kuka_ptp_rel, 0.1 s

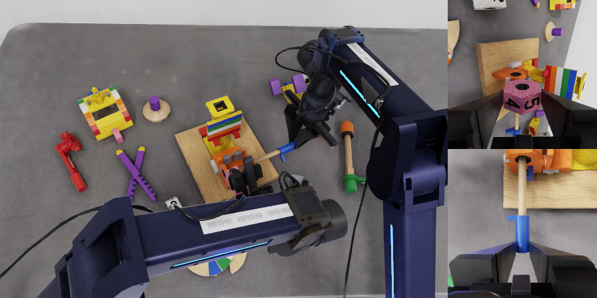R joints 12 135 122 -86 -13 76, 403 -173 65, -23 18 -96, 89 43 -13, 17. L joints -70 130 109 -77 -56 -10, 277 -38 113, 72 36 -59, 53 25 81, 46. Camera 8 -2 700, 51 -2 -86, 0 -100 2

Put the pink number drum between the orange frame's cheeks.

R: GRIP(0.0)
L: PTP_REL {A1 -0.13, A2 1.64, A3 1.89, A4 -0.63, A5 -0.48, A6 -0.54}
L: GRIP(0.0)
